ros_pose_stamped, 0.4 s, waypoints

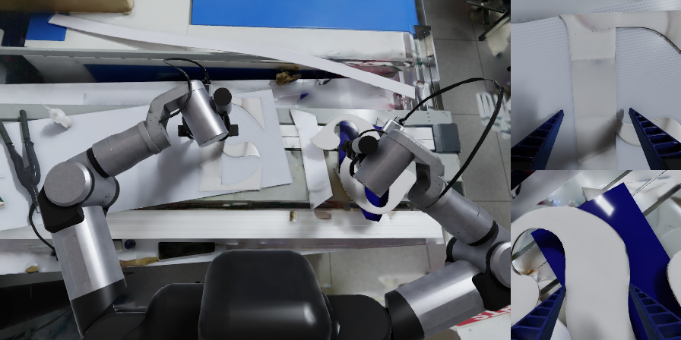R 397 -344 55, 37 -26 -89, -59 -81 -1, 83. L 475 86 25, 26 1 -96, 3 -100 0, 91. Camera 147 5 860, 26 -5 -96, -1 -100 5
right_pose: {position: {x: 0.3975, y: -0.3440, z: 0.0549}, orientation: {x: 0.924, y: -0.304, z: 0.221, w: 0.069}}
right_gripper: {position: 0.0833}
left_pose: {position: {x: 0.4751, y: 0.0857, z: 0.0249}, orientation: {x: -0.991, y: -0.014, z: -0.134, w: 0.002}}
left_gripper: {position: 0.0911}

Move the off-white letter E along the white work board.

right_pose: {position: {x: 0.3981, y: -0.3433, z: 0.0556}, orientation: {x: 0.924, y: -0.306, z: 0.220, w: 0.069}}
right_gripper: {position: 0.0597}
left_pose: {position: {x: 0.4752, y: 0.0877, z: 0.0129}, orientation: {x: -0.991, y: -0.013, z: -0.130, w: 0.002}}
left_gripper: {position: 0.0901}
